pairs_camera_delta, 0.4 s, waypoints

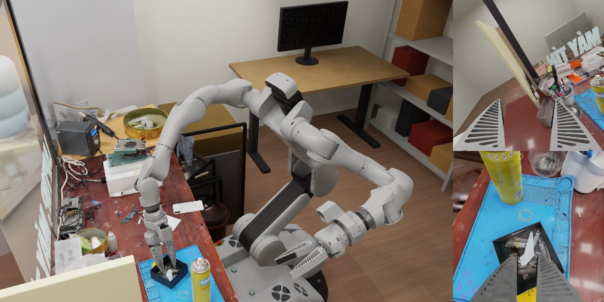R -224 441 1519, 19 95 27, -84 30 -46, 36. L 163 312 1075, -87 47 -18, -22 -3 98, 99. Base. Camera 1275, 0 -83 -56

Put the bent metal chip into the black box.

R: position x=-2 y=-11 z=-1 rotation rx=+0.5 ry=-0.4 rz=-0.1 grip=-14 | L: position x=+0 y=+0 z=+0 grip=+2 | base forward=+0 left=+0 turn_left=+0.0
